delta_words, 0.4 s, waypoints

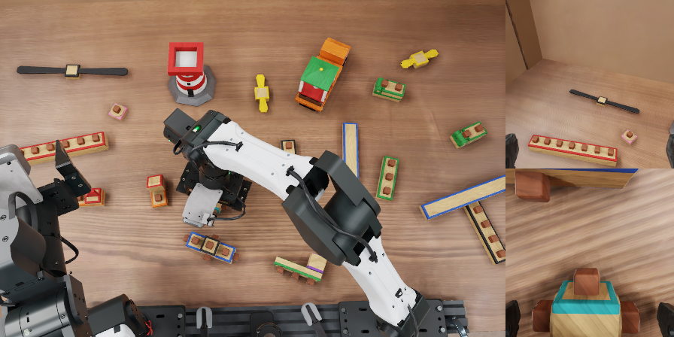R -73 866 216, -8 97 -24, -95 0 31, 88. L -319 579 202, -37 25 89, 92 0 38, 94. Camera 885, 1 95 31, 100 -1 0

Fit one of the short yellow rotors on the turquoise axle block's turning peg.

R right 1 down 2 near 3 tipnear 1 close 62 L right 0 tipaway 0
